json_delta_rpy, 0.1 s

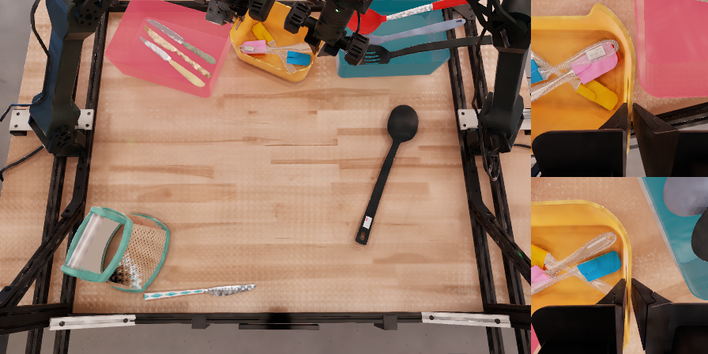R 203 -94 68, 6 13 -99, -43 -89 -14, 3. L 296 80 71, 6 -19 -98, 43 89 -15, 3. Camera -300 27 831, 27 0 -96, 0 -100 0

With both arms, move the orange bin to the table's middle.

{"right": {"position": {"x": -0.7, "y": -0.9, "z": 5.8}, "grip": 0.00}, "left": {"position": {"x": 0.3, "y": 1.3, "z": 5.6}, "grip": 0.00}}
